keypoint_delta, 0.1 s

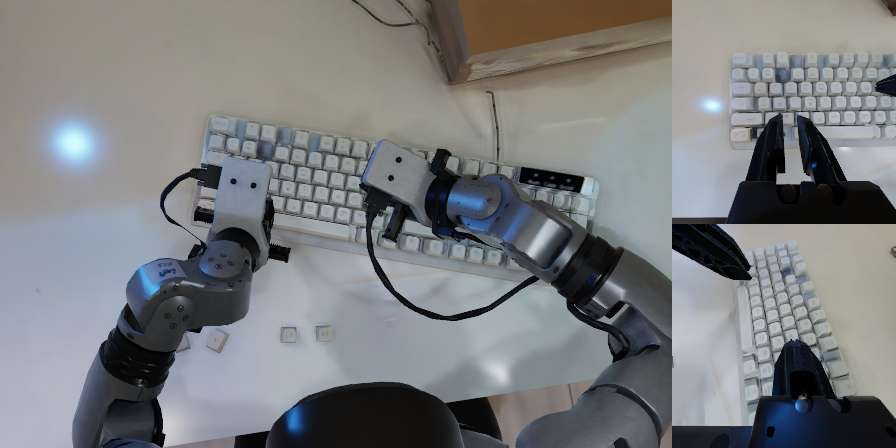R 37 911 193, -68 68 28, 38 -1 92, 0. L -85 906 173, 14 77 62, 98 -1 -20, 14. Camera 945, 0 99 16, 100 0 0

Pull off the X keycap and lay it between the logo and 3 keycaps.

R503507497505505496506506496 L499505499494500502503500499
